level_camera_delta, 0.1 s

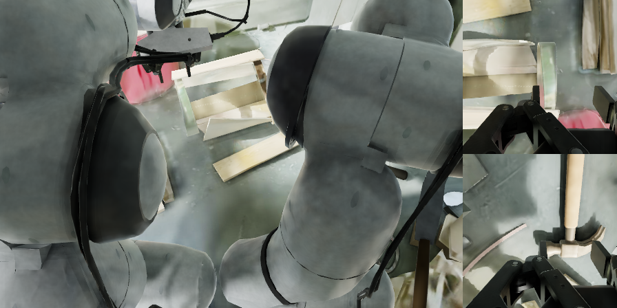R 293 810 565, 2 100 0, -37 1 -93, 50. L -145 642 600, 0 100 0, -96 0 -28, 59. Camera 930, -2 86 51, 100 2 0

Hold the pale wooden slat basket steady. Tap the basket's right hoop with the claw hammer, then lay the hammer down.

R496483489497502497499 L500500500500500500501
